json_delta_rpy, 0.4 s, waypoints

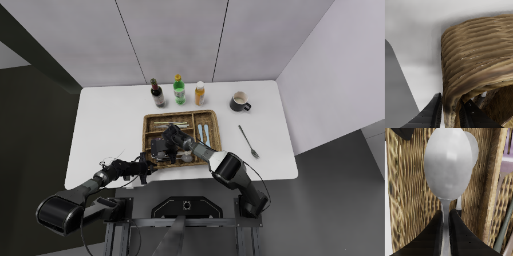R 238 58 86, -15 12 -98, 98 15 -13, 6. L 175 140 68, 15 -52 -84, 99 7 13, 17. Camera 29 -39 1012, 35 -1 -94, -2 -100 1

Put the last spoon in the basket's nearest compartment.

{"right": {"position": {"x": 0.9, "y": 0.8, "z": -22.5}, "rotation": {"roll": -0.6, "pitch": 0.2, "yaw": 0.0}, "grip": 0.00}, "left": {"position": {"x": 0.1, "y": -0.1, "z": 0.0}, "rotation": {"roll": 0.0, "pitch": 0.1, "yaw": 0.1}, "grip": 0.08}}
